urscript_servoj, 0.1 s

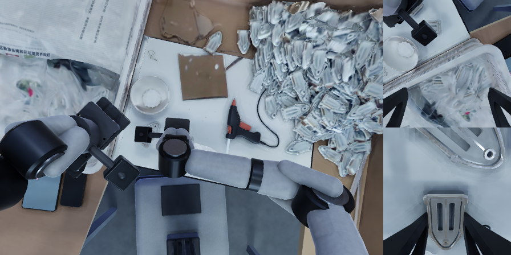R joints -41 18 -74 -102 -6 80 -46, 363 7 13, 0 0 -100, 99 -13 0, 37. L joints -45 78 -35 -142 -10 3 -89, 360 157 263, 2 -2 -100, -69 73 -3, 89. Camera 322 9 769, 10 -6 -99, -6 -100 6
servoj([-0.7193, 0.3118, -1.2885, -1.7757, -0.0988, 1.3891, -0.8026]) # right
rq_move(150) # right
servoj([-0.7810, 1.3695, -0.6122, -2.4738, -0.1688, 0.0446, -1.5456]) # left
rq_move(2) # left

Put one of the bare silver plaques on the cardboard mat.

servoj([-0.7214, 0.3100, -1.2890, -1.7730, -0.0965, 1.3891, -0.8026]) # right
rq_move(179) # right
servoj([-0.7793, 1.3778, -0.6149, -2.4819, -0.1690, 0.0468, -1.5397]) # left
